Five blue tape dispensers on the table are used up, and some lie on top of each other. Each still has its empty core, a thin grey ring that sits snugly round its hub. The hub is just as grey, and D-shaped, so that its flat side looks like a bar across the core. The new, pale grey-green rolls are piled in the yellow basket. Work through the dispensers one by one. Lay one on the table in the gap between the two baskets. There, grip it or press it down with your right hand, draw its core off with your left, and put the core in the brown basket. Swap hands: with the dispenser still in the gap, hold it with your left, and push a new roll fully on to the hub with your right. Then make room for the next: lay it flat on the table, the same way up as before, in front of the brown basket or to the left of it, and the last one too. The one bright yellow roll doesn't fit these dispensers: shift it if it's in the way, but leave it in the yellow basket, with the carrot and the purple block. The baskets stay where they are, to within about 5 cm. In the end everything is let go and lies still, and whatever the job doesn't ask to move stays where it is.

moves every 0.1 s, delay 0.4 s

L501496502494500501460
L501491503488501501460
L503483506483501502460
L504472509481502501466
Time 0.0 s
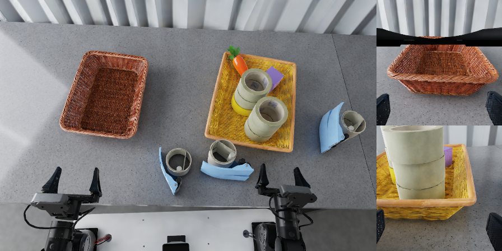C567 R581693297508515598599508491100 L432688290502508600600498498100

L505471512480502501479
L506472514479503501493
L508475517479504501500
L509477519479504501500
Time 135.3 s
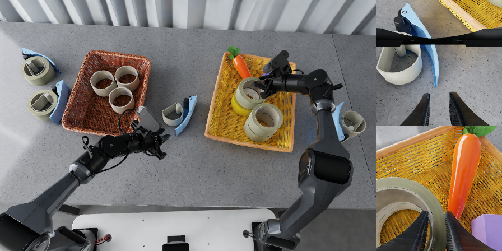C567 R571692372451571550571499571016 L492696321557566549567496426020

L505502505
R499491502502500501490 L508503507
R498481503503501502490 L510502509
R489477504503500503490 L511500510
R481474505504500503490 L511500510
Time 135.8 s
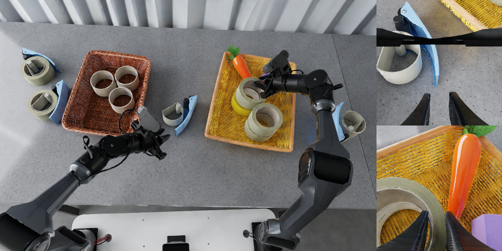C567 R571692372451571550571499571016 L492696321557566549567496426020

R469476504504499503490 L511500510
R459477503504497502490 L511500510501499499500
R455476503504497501490 L511500510
R456475503504497500490 L511500510
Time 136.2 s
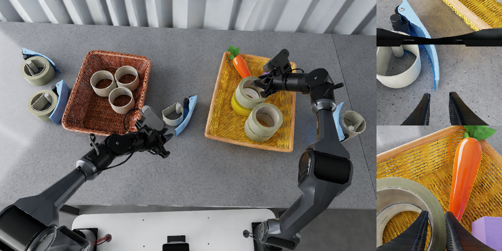C567 R569690373450571550570500571016 L495699324556567548568496426020

R459475502504497499490 L510500509
R460476502504497499490 L509500508
R460477500504497499490 L508501507
R459479500504496499490 L508501506503500499500
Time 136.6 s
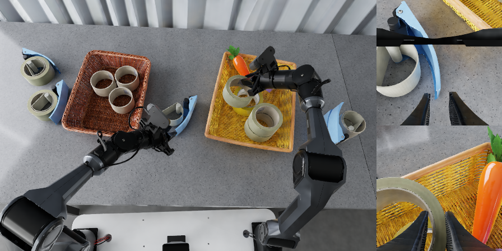C567 R554688371445571545566503575016 L498702326556567548568496427020

R458482499504496499490 L507501505503500499500
R458484499504495499490 L507501505
R458488499503494499490 L506502504
R459490500503494499490 L506503503
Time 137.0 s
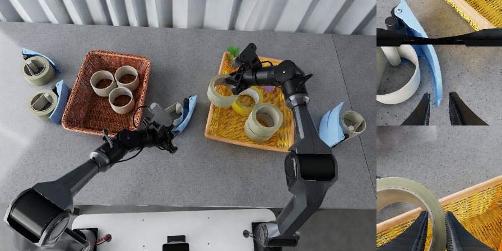C567 R542685370444571542561502579016 L500704328556567549569495428020

R459492500503494500490 L506502502
R459494499504493500490 L507502502
R459496498504493500490 L506499500501503499500
R461497497505493500490 L506495498501503498500
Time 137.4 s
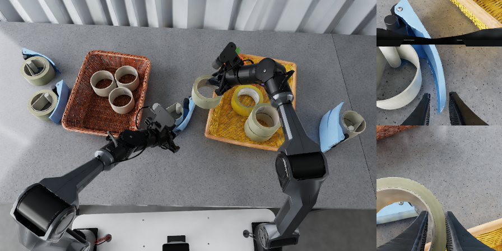C567 R525684367441572536553502585016 L501707330555567550570497429020

R474494499505495501490 L505492498501503498500
R479494499505496501490 L505491498501503498500
R481492500506496501490 L505492497501503498500
R482492500506497502490 L505491497501503498500
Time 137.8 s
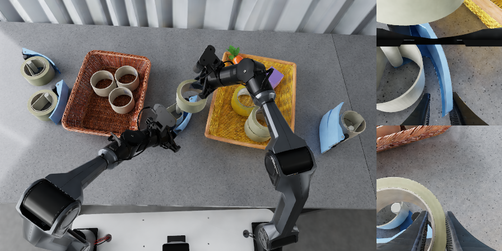C567 R512687364438573528544503590016 L501710332553567551571498429020

R482491500507497502490 L505492497501503498500
R487489502506499503490 L504493498501502498500
R490490502505500502490 L503494499
R492491502505501502490 L502496499
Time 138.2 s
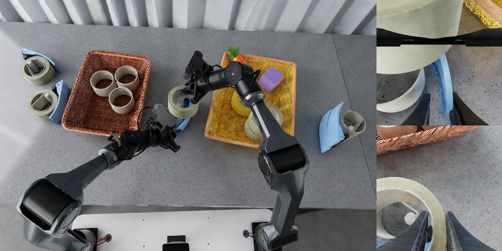C567 R506690362438574524539503592016 L501710332554567551571498429020

R492492502505502502490 L501497500
R492492502505502502490
R491490501505502502490
R492489502506501503490
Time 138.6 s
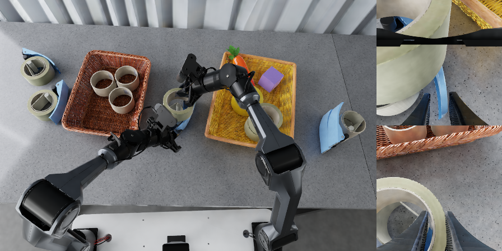C567 R502691360436574522535502594016 L502709331555566551569498428020

R493487503506502503490
R495486502505501502490
R496485502505501502490
R497484502505501502490
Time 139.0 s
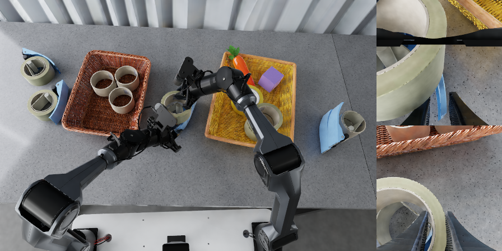C567 R500694359436574522535502594016 L502708331556566551569497427020

R497484502505501502490
R497484502505501502490
R497486502504501502490
R499489502503501501490
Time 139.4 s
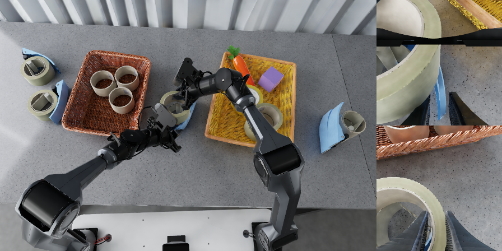C567 R500694359436573522535502594016 L503708331556566551569497427020

R500494503
R501496503
R501498502
R501498502
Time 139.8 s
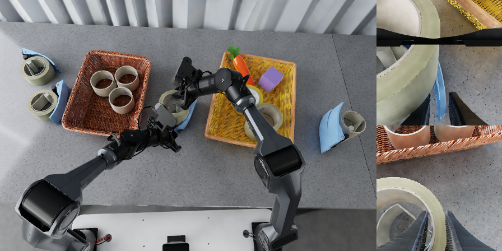C567 R499692358435572524535500594016 L503708331556566551569497427020

R501498502
hold
hold
hold
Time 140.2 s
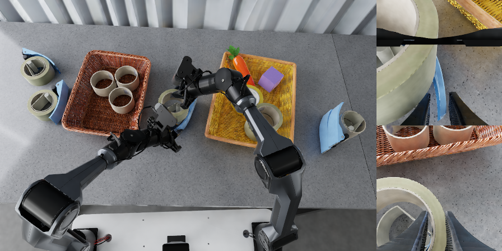C567 R499691359435572525535500594016 L503708331556566551569497427020

hold
hold
L500500500500500500480
L500501500500500500480
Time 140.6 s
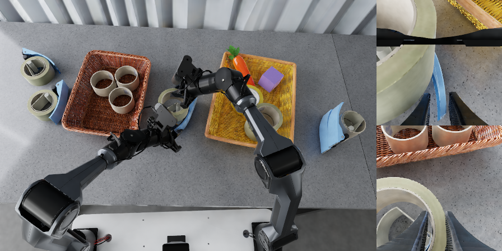C567 R499690359435571526536499593016 L503708331556566551569497428020

L500500500500500500494
L500500500500500500495
L500501500500501501495
L500501500500501501495
hold
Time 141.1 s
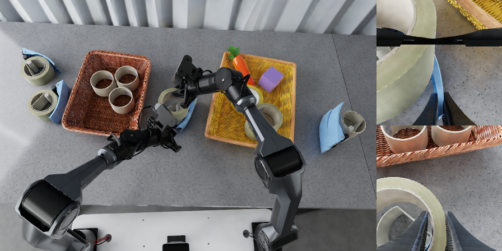C567 R499690359435571526536499593016 L503708331556566551569497428005

hold
hold
hold
R499503500500500499490
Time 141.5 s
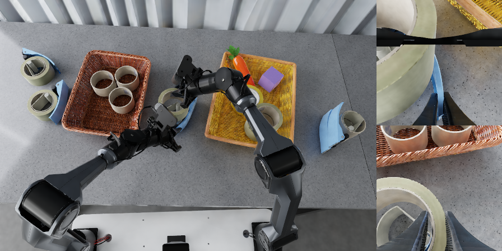C567 R499690359435571526536499593016 L503708331556566551569497428005

R498505501501500497490
R498507501
R498508501
R499510502
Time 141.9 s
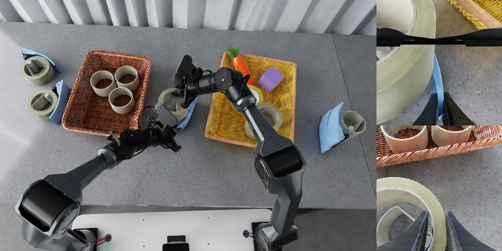C567 R499690359435572526536499593016 L503708331556566550569497427005

R500512503
R500516502
R500518501
R499518502
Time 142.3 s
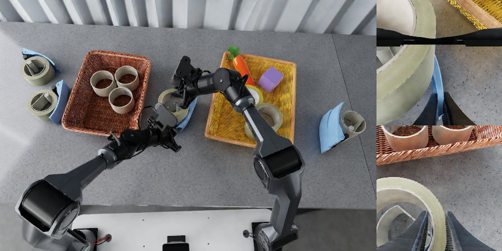C567 R498691359436573526535497593016 L503708331556566550569497427005

R499517503
R500516503
R500517503
R501517502
